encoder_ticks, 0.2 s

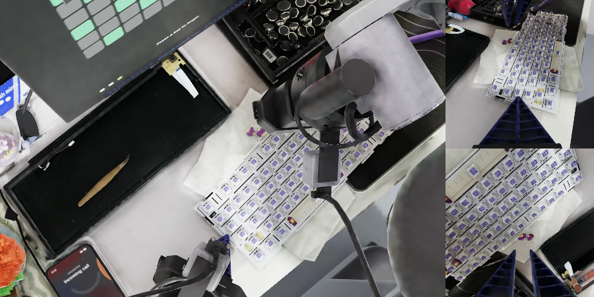R joints -51 -56 71 -127 -43 69 -154, 283 -94 53, 14 23 -96, 48 83 27, 23. L joints -4 63 -60 -122 8 10 74, 198 61 38, 35 -75 -56, -90 -43 0, 0. Camera 165 91 861, 16 -13 -98, -62 -78 0
1468,1416,2854,605,1557,2838,297,23,2003,2768,1366,655,2144,2159,2895,0

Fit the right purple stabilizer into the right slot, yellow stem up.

1318,1433,2993,625,1525,2815,292,22,2003,2768,1366,655,2144,2159,2895,0
